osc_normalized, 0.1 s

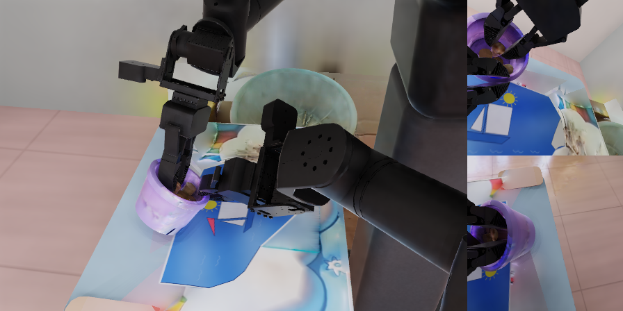R 380 25 86, 20 32 -93, -15 -92 -35, 20. L 322 8 63, 64 -48 -60, -76 -29 -58, 7. Camera 189 621 587, 11 -80 -58, -99 -14 0

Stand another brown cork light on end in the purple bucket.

[0.000, 0.000, 0.000, 0.000, 0.000, 0.000, 0.25, 0.000, 0.000, 0.000, 0.000, 0.000, 0.000, 1.00]
